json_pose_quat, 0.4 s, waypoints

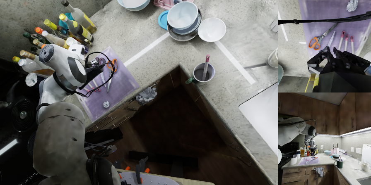R 678 259 86, 8 2 -100, -63 78 -3, 22. Camera 450 -201 852, 14 26 -96, 3 -97 -26
{"arm": {"position": [0.678, 0.259, 0.086], "rotation": [0.040, -0.334, 0.942, -0.004], "gripper": 0.022}}

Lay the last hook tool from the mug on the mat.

{"arm": {"position": [0.669, 0.097, 0.134], "rotation": [0.092, -0.229, 0.969, -0.003]}}
